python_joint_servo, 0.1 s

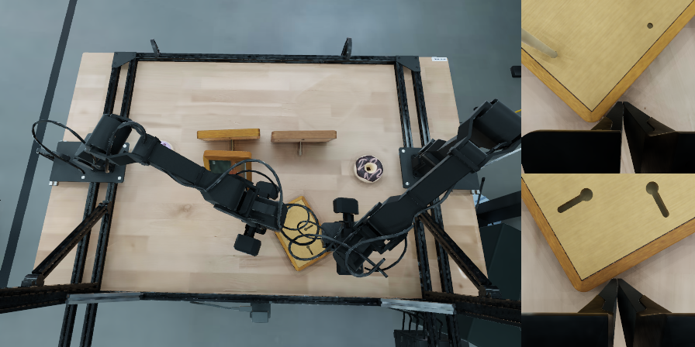R joints 46 102 55 -31 11 43, -209 -195 22, -1 28 -96, 100 0 -1, 0. L joints -19 127 91 -33 -1 -2, -174 -10 20, -12 -34 -93, -95 31 1, 0. Camera -299 -6 884, 30 1 -95, 2 -100 -1
right.servo_j([0.798, 1.777, 0.962, -0.544, 0.200, 0.745])
right.gripper.move(0.000)
left.servo_j([-0.340, 2.217, 1.594, -0.568, -0.010, -0.042])
left.gripper.move(0.000)

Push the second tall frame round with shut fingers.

right.servo_j([0.829, 1.807, 0.995, -0.535, 0.225, 0.772])
left.servo_j([-0.312, 2.209, 1.579, -0.554, -0.005, 0.051])
